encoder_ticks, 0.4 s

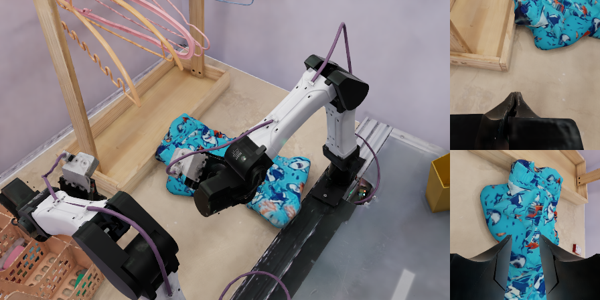R joints 72 105 76 -50 66 34, 245 -32 151, 89 -21 -40, 10 -76 64, 36. L joints 1 105 75 -36 66 63, 387 171 150, 18 -91 -36, -98 -20 2, 0. Camera -187 485 947, 40 -55 -74, -81 -58 0
2863,3247,2913,1484,2797,2437,36,2063,3246,2902,1633,2803,2769,0

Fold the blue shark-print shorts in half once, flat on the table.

2863,3251,2908,1490,2805,2432,35,2063,3250,2902,1633,2803,2769,0
